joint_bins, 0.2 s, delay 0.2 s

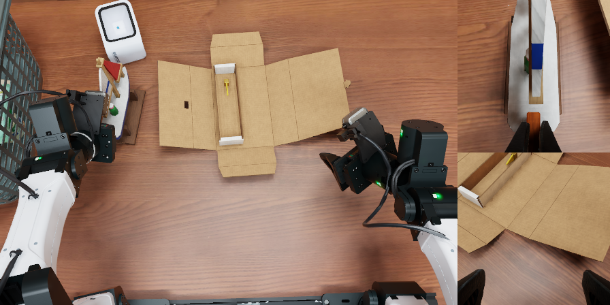R joints -2 61 38 -28 -26 -27, 292 -181 153, 60 43 -67, 58 -82 0, 69. L joints 12 82 46 -19 10 14, 355 276 108, 60 -10 -79, -14 -99 2, 8. Camera 31 32 901, 32 -1 -95, -3 -100 0

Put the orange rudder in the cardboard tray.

128 128 128 128 128 128 178 127 128 127 129 127 128 10
